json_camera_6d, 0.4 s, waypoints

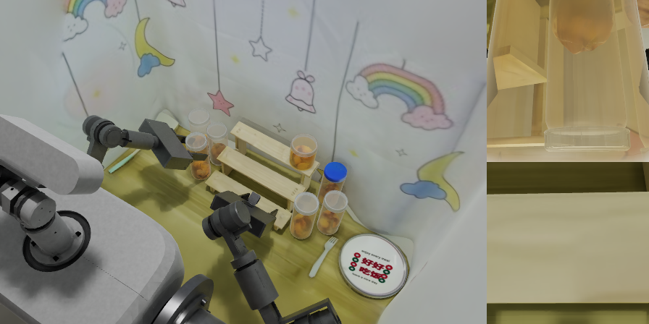R 52 132 1272, 40 -8 91, 83 45 -33, 94. L -146 -41 1302, 60 8 80, -56 -68 48, 68. Camera 1176, -1 -57 -82
{"right": {"position": [0.052, 0.132, 1.272], "rotation": [0.388, -0.889, -0.243, 0.831, 0.451, -0.326], "gripper": 0.094}, "left": {"position": [-0.146, -0.041, 1.302], "rotation": [-0.578, 0.731, 0.362, -0.556, -0.678, 0.482], "gripper": 0.068}}

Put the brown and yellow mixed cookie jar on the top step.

{"right": {"position": [0.053, 0.129, 1.271], "rotation": [0.392, -0.889, -0.237, 0.827, 0.453, -0.333], "gripper": 0.094}, "left": {"position": [-0.147, -0.044, 1.294], "rotation": [-0.579, 0.732, 0.360, -0.556, -0.677, 0.483], "gripper": 0.053}}
